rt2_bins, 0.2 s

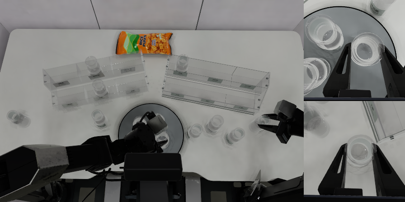R 238 -355 77, 34 62 -71, 87 -50 -1, 34. L 176 -20 89, 38 -61 -69, -80 -59 8, 38. Camera 0 -1 865, 36 2 -93, 3 -100 -1

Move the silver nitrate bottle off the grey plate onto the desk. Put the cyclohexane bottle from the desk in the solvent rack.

0 130 129 142 129 128 119 202 128 130 147 129 129 127 201
